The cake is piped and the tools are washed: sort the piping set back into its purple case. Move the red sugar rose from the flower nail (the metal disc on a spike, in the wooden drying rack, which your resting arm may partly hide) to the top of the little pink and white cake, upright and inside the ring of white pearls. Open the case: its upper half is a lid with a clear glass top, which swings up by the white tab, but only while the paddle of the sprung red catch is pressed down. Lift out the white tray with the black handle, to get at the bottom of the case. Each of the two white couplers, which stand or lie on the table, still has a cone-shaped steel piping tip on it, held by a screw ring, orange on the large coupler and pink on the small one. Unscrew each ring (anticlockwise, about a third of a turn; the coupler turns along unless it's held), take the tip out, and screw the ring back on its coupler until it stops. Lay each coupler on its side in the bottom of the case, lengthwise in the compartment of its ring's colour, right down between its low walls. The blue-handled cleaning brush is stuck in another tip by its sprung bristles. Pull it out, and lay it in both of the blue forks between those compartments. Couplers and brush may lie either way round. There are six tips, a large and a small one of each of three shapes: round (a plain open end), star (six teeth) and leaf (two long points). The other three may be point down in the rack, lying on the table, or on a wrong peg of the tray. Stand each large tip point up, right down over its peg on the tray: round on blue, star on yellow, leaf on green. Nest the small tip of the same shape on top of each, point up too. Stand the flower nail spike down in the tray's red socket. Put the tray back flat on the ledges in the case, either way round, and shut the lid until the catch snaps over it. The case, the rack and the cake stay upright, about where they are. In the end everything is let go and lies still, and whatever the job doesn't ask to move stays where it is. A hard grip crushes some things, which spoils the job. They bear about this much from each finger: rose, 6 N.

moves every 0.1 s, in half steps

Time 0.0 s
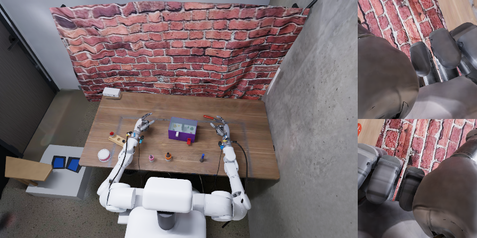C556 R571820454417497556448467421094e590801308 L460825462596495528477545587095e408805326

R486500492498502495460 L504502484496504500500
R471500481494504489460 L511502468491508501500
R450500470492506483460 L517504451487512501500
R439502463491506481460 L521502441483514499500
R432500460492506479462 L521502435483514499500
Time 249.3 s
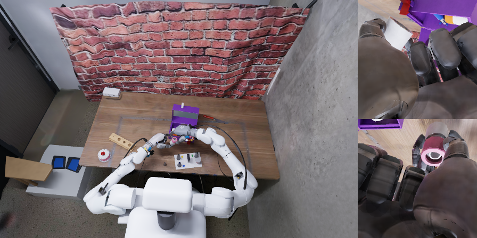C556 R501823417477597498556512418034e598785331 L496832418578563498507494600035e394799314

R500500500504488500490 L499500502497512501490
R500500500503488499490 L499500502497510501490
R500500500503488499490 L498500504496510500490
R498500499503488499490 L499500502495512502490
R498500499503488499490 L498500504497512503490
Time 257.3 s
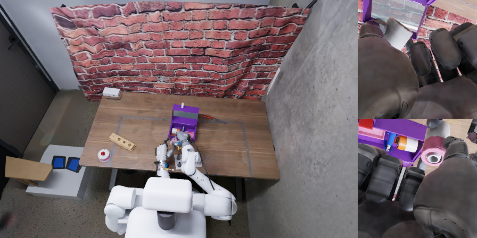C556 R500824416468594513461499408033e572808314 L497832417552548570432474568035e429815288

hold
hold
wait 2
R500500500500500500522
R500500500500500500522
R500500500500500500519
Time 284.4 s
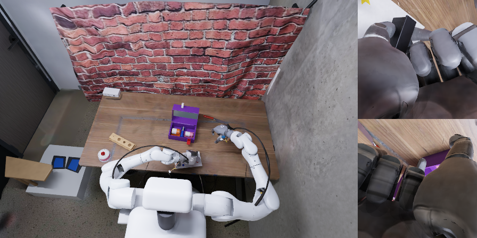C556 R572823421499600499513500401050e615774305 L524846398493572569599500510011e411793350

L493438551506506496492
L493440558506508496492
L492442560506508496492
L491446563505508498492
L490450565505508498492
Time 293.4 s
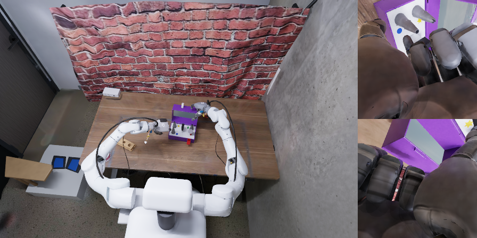C556 R535817468480598500500500400091e586779349 L480824436493590543585482550033e390774348

R461498557498504504500 L434496466482464490500
R477500534 L462498477490480493500
R476498536499502502500 L465498481493484495500
R466500551500504506500 L460496477490478493500
R459498550500504506500 L455498479489478495500
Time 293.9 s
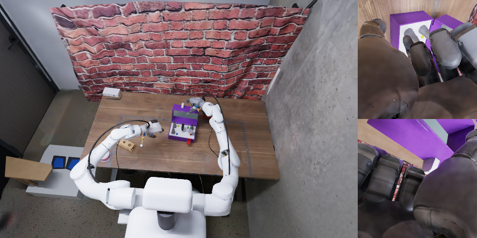C556 R527817478476597500498499400091e576774358 L469823430492594533572483567033e381771337

R468508545 L463498480490482493500
R472516540501504503500 L468498482492482494500
R473516534 L471498486493484497500
R485514524499502502500 L481500488494490498500
R493516510 L489500495
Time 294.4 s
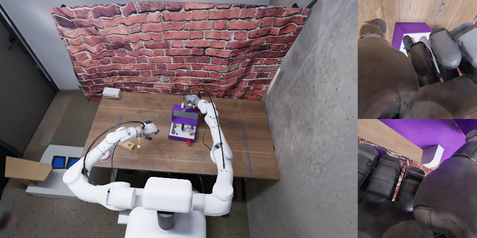C556 R519820487473596501495499400091e565766365 L462823426491597524561486578033e377767330

R500520500
R500522494 Le507520494
R499522493 Le507524494
R498518495
R498516495 L497498503
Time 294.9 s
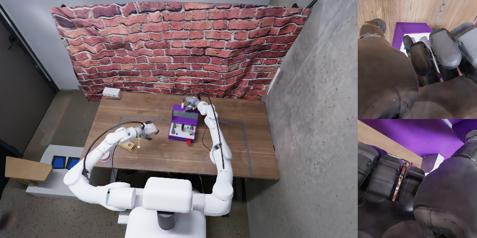C556 R519824487473596501495499400091e564767365 L462823426492597524561486578033e377769329

R498516495
R498516495
R499510497 Le506518496
R498504499 Le506516496
hold
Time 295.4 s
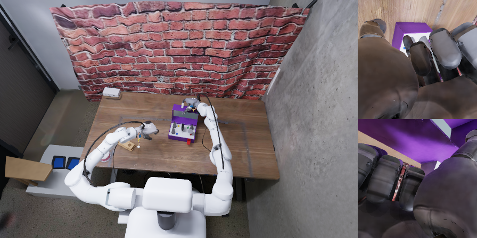C556 R519826486473596501495499400091e564768364 L462823426492597524561486578033e378771329

hold
hold
hold
hold
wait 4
R500492489
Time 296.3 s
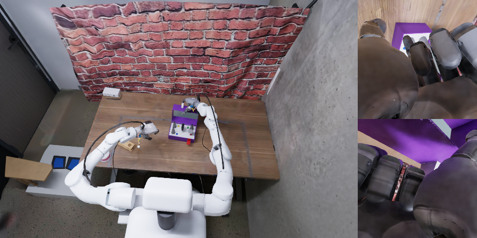C556 R519826486473596501495499400091e565769364 L461823426492597524561486578033e378771329

R499486478
R497478466
R493472460499498502500
R491472455
R492472453499496502500
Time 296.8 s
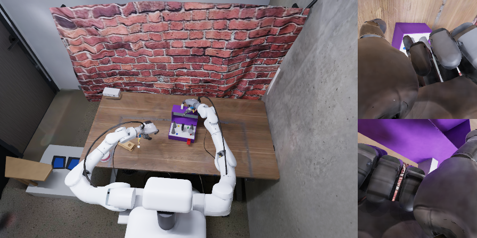C556 R519820477473596500496499400091e573777357 L461823426492597524561486578033e378771329

R488474447
R488474441500496500500
R486480435
R487482434500494500500
R486490431
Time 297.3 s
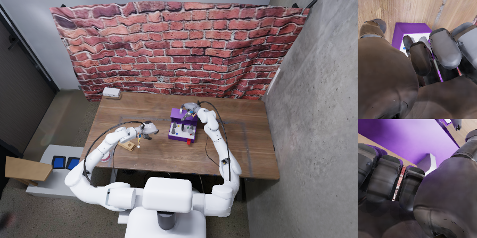C556 R516814463474597499499499400091e580784348 L461823426492597524561486578033e378771329

R486494431499496502500
R486500431
R487506429499496502500
R487512429499494502500
R488516432
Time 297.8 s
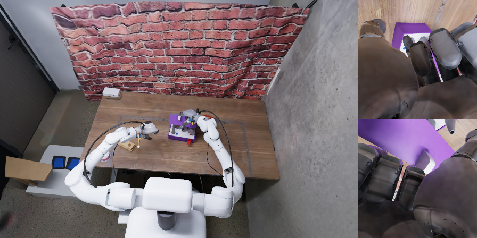C556 R514815447473596499502499400091e585790338 L461823426492597524561486578033e378771329

R488524432500496500500
R489528434
R489538434497496501500e523516451
R489542433e524514449
R492532453498496499500
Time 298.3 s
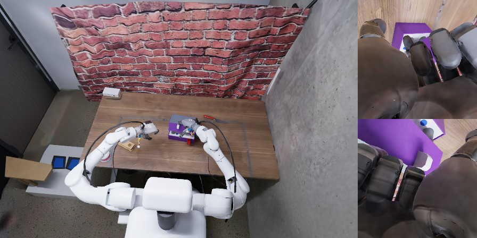C556 R512821434473596499504500400091e589795327 L461823426492597524561486578033e378771329

R491536459
R494536463
R497532466497498501500
R496528472
R498526480500498500500
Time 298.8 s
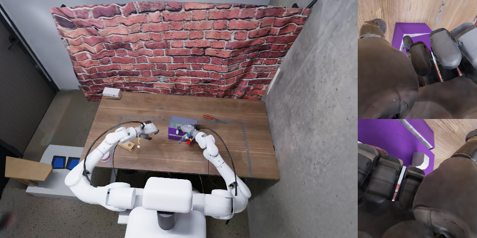C556 R510829426473596498506499400091e591797320 L461823426492597524561486578033e378771329

R498520484
R499518487
R499516487
R498520484
R498522484
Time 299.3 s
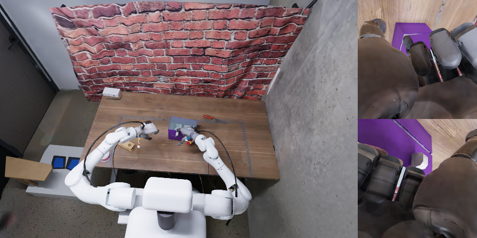C556 R510832424473596499507500400091e591798317 L461823426492597524561486578033e378771329

R498520484
R498520484498498499500
R498524484
R498524484
R498516488
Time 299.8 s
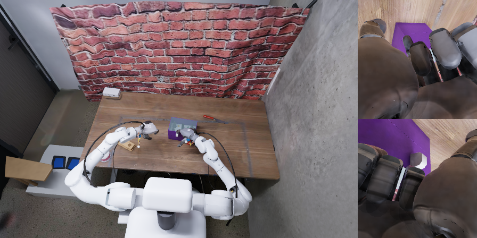C556 R509834422473596499507501400091e592798316 L461823426492597524561486578033e378771329

R500516489
R500516489
R500514489
R500514489
R500516489
R500516489
R500514489
R500496489
R500476489
R513460484
R528446486
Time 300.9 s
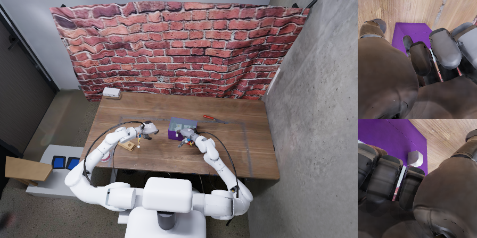C556 R511829419474596497508499400091e594797315 L461823426492597524561486578033e378771329

R545458480
R553472472
R559482469
R558482470
R560480471
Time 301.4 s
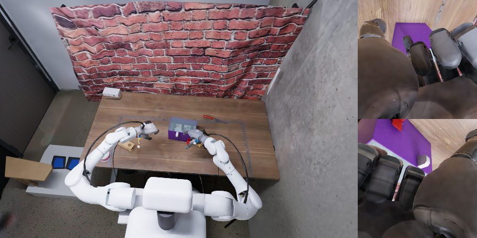C556 R524823413473596497508499400091e602792306 L461823426492597524561486578033e378771329

R561480469
R564478466
R567478465
R563480470
R543486481
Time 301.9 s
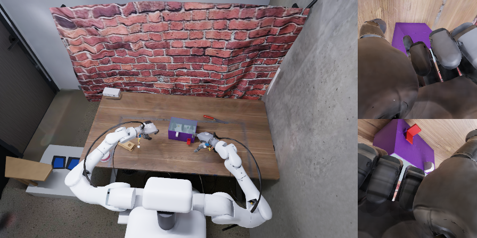C556 R538818405473596497508499400091e609786294 L461823426492597524561486578033e378771329

R535488484
R532490481
R533490484e512482477
R526492485e510484481
R522494490
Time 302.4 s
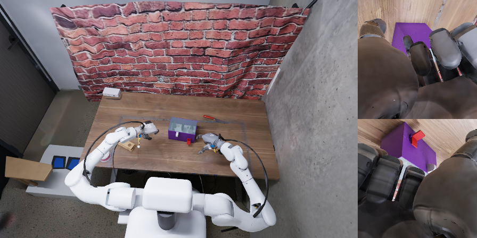C556 R544816401473596498508500400091e611783289 L461823426492597524561486578033e378771329

R517496490
R515496491
R515496491
R515496491
R515496491
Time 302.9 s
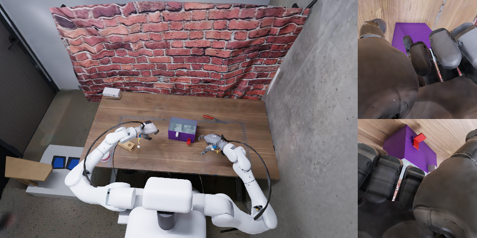C556 R547815400474596498508500400091e611782286 L461823426492597524561486578033e378771329

R509498495
R503500497
hold
hold
hold
